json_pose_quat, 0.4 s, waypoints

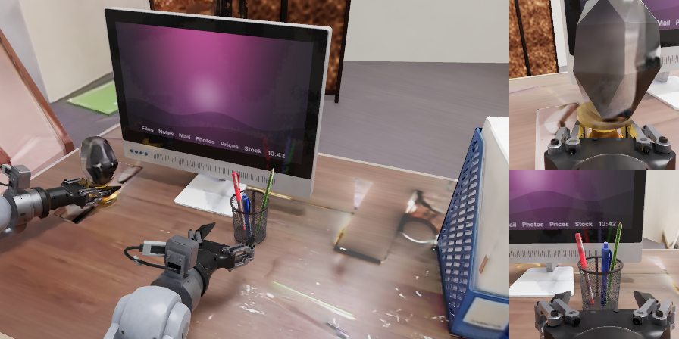R 516 -160 88, 94 25 -24, 26 -97 0, 89. L 509 240 33, 96 -7 -27, -7 -100 0, 44. Camera 53 -554 637, 67 50 -55, 59 -80 0
{"right": {"position": [0.516, -0.160, 0.088], "rotation": [0.079, -0.780, -0.104, -0.612], "gripper": 0.089}, "left": {"position": [0.509, 0.240, 0.033], "rotation": [0.021, 0.796, -0.028, 0.604], "gripper": 0.044}}

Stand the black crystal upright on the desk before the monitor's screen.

{"right": {"position": [0.516, -0.160, 0.087], "gripper": 0.090}, "left": {"position": [0.541, 0.186, 0.046], "rotation": [0.060, 0.783, -0.075, 0.614], "gripper": 0.000}}
